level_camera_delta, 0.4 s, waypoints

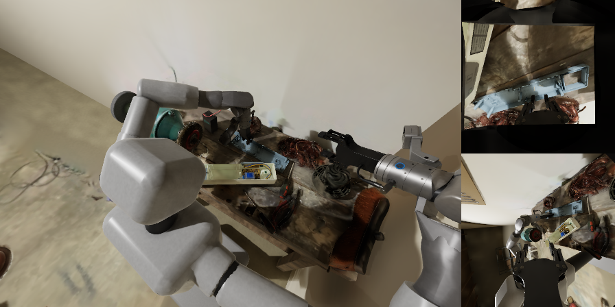R 252 393 304, -46 47 76, 38 87 -31, 58. L 76 729 590, 12 99 11, -62 -1 78, 26. Camera 791, 0 82 57, 100 0 0

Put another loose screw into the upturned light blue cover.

R500500500500500500501 L402523513486457511500
